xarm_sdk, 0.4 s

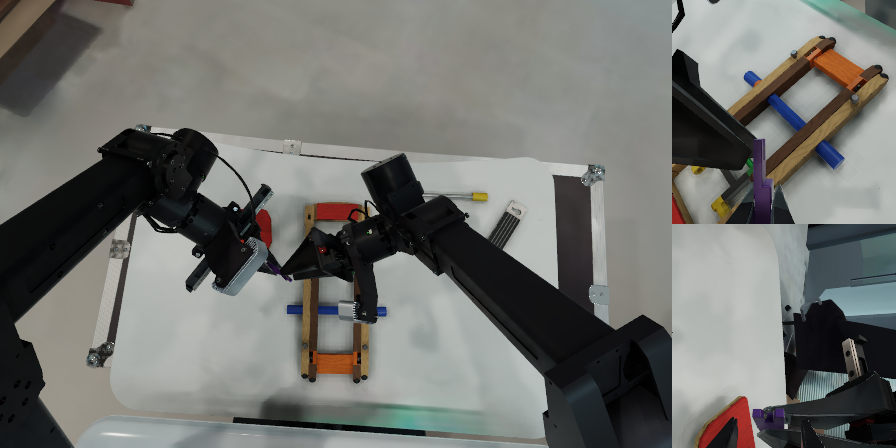R 297 64 132, -37 85 -37, 5 42 91, 30. L 304 99 122, -36 -71 -60, -78 58 -22, 7. Camera 226 3 759, 22 1 -98, 7 -100 0
right.set_servo_cartesian([297.0, 64.4, 131.8, 112.3, -11.4, -161.1])
right.set_gripper_position(293)
left.set_servo_cartesian([304.0, 99.2, 121.9, -159.6, -50.1, -142.6])
left.set_gripper_position(71)

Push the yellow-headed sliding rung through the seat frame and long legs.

right.set_servo_cartesian([294.8, 75.8, 125.1, 112.5, -10.9, -161.1])
right.set_gripper_position(288)
left.set_servo_cartesian([304.0, 99.1, 121.8, -159.5, -50.1, -142.7])
left.set_gripper_position(0)
